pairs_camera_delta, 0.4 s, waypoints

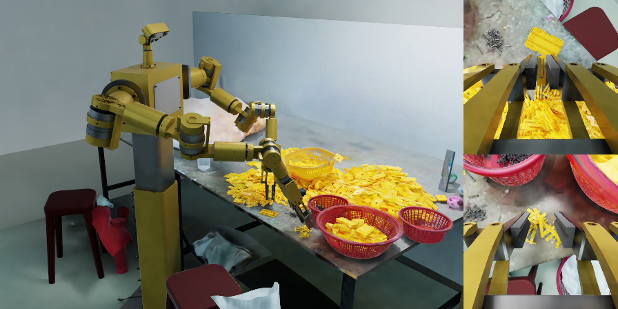R 286 260 1709, 43 77 47, 37 33 -87, 37. L 163 181 1895, -3 99 -10, -100 -2 7, 13. Camera 873, 0 -94 -34

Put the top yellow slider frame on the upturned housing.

R: position x=+0 y=+1 z=-2 rotation rx=-0.2 ry=+0.2 rz=+0.1 grip=-1 | L: position x=-2 y=+1 z=-4 rotation rx=-0.5 ry=-0.5 rz=+0.1 grip=-4
